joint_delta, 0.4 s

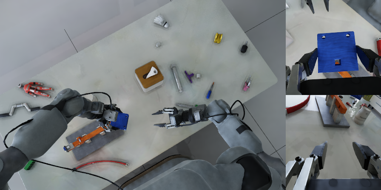R joints -89 61 32 91 -8 32 -53, 292 -144 96, 40 80 -45, 90 -27 34, 51. L joints -18 -58 84 -87 -29 -1 54, 353 4 170, -31 -41 -86, -79 61 0, 70. Camera 143 0 1365, 21 -12 -97, -48 -88 0

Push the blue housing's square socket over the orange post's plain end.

R478525510538422550558499 L468530489521506420573458
